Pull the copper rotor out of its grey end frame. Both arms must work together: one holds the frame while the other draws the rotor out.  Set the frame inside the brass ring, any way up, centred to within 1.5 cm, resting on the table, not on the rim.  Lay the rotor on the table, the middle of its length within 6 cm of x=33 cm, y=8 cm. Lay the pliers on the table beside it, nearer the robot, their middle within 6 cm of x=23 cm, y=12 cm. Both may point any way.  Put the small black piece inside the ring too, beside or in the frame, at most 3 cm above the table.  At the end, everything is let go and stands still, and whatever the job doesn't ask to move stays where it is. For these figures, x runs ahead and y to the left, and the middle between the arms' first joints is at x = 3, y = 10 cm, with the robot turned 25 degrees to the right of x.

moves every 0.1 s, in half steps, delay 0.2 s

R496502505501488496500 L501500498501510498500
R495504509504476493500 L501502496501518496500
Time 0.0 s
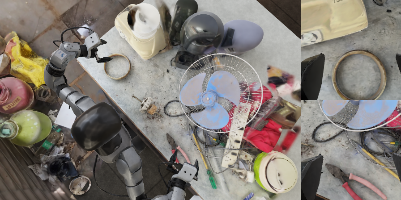C582 R531683220535558574591499458080e488678168 L449689334574561528538496408080e392681296

R488514521505464488500 L502504494504526495500
R481520531503458487500 L508502491506530492500
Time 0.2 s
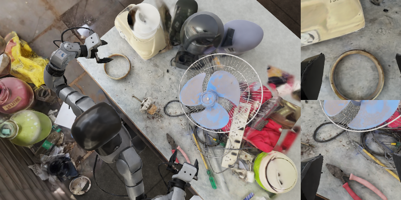C582 R531684221531557576593498463080e487678168 L449689333576561523533494406080e391680295

R471528544503456487500 L513506482506532492500
R464534551502454488500 L515510473505534491500
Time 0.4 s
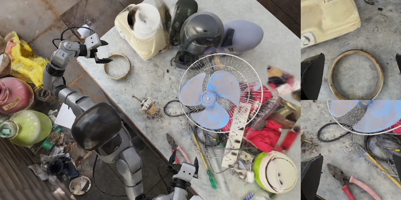C582 R530685222526555579596496471080e487680168 L450690332578559518527494404080e391681294

R459538557502454488500 L518518463504534493500
R455542562501454490500 L521522457504534493500
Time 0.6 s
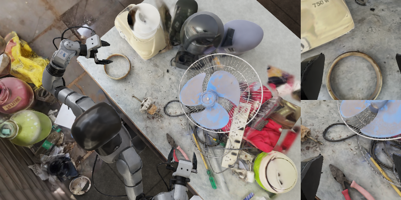C582 R528687226518553583598493483080e487682168 L451690331581557511517494402080e390681293

R453544562501454490500 L523526448504534493500
R451546564502454491500 L526528441504536493500
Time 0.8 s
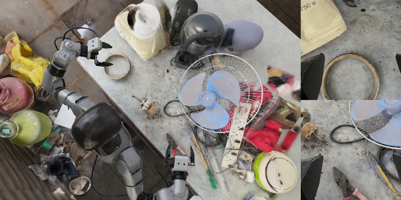C582 R524691232507552585599489499080e488685169 L453692327584554502506494400080e389683292

R465532544501468493500 L519520456502524494500
R464534543501470493500 L521522450502524494500
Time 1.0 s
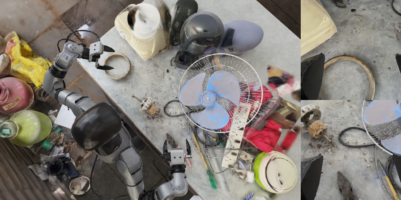C582 R521694236499551586599487509080e489686170 L454694324585552496498494400080e389684291

R460538550501466493500 L525526443502528494500
R467528542501470493500 L522520453502524494500
